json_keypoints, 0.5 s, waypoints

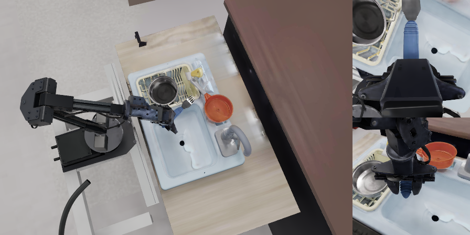R 191 -38 152, 17 9 -98, 42 -91 -1, 24. Camera 140 -277 1036, 9 26 -96, 95 -32 0
{"arm": {"points": [170.5, -49.0, 269.4, 181.6, -18.4, 151.8, 200.5, -58.5, 151.5]}}

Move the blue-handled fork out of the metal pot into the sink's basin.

{"arm": {"points": [162.4, -47.8, 220.8, 182.9, -34.8, 102.9, 185.0, -54.7, 102.8]}}
